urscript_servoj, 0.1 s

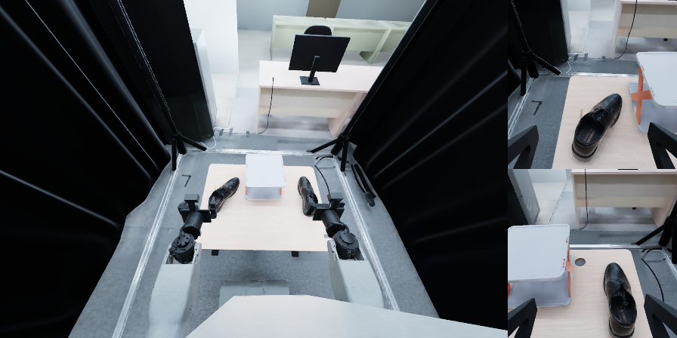R joints 30 -3 -3 126 -4 -27 0, 450 -244 384, 93 -1 -36, -1 -100 0, 89. L joints -31 4 2 -125 5 26 -1, 445 243 377, 93 0 -37, 0 -100 1, 89. Torso joints -87. Base. Head 0 52. Camera 160 55 995, 58 -3 -81, -1 -100 3
servoj([0.5271, -0.0511, -0.0438, 2.1932, -0.0690, -0.4684, -0.0030]) # right
rq_move(3) # right
servoj([-0.5413, 0.0701, 0.0357, -2.1881, 0.0903, 0.4562, -0.0135]) # left
rq_move(4) # left
set_torso([-0.087])
set_base([0.000, 0.000, 0.0000])
set_head([0.0007, 0.9145])

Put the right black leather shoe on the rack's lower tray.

set_base([0.010, 0.002, -0.0003])
